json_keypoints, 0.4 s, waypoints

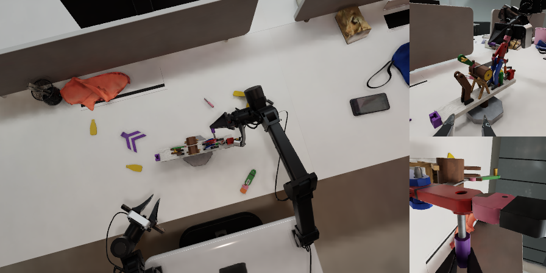R 487 -63 210, 1 94 -33, -3 33 94, 11. L 287 204 210, 70 -71 -3, -71 -70 1, 24. Camera 277 27 1353, 16 -4 -99, -26 -97 0
{"right": {"points": [485.6, -176.3, 250.6, 487.2, -68.5, 195.7, 486.3, -58.0, 225.2]}, "left": {"points": [202.9, 290.1, 213.3, 271.0, 188.9, 209.9, 302.5, 219.8, 209.5]}}

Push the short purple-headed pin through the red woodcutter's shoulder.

{"right": {"points": [484.8, -174.9, 252.8, 486.6, -65.0, 203.5, 485.9, -58.4, 222.4]}, "left": {"points": [202.8, 290.1, 213.3, 270.7, 188.7, 209.9, 302.8, 220.1, 209.5]}}
